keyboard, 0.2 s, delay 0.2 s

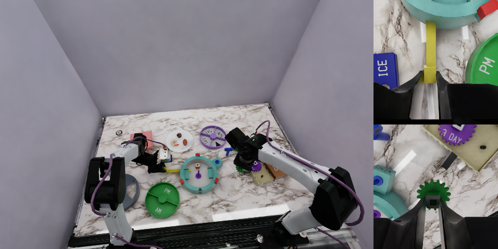R 239 755 396, 26 89 38, 83 0 -56, 18. L -129 834 423, 77 64 3, 4 0 -100, 15. Camera 882, -2 76 65, 100 2 0

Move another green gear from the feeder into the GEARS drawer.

R> d29 f16 s1 e4 x13 L> x14
